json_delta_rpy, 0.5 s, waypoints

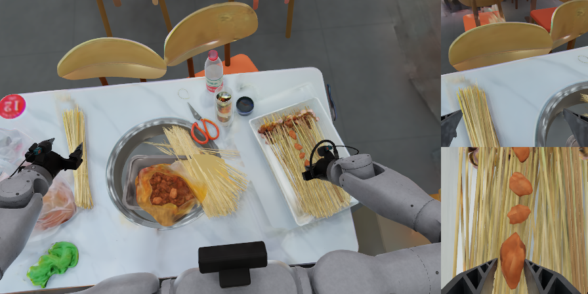R 365 -286 85, 40 26 -88, 29 -95 -15, 20. L 457 430 233, 79 -20 -58, -25 -97 -2, 82. Camera 9 17 1285, 35 -2 -94, -10 -100 -1

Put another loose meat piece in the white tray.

{"right": {"position": {"x": 5.0, "y": -2.6, "z": -14.3}, "rotation": {"roll": 0.1, "pitch": 0.3, "yaw": 0.3}, "grip": 0.20}}
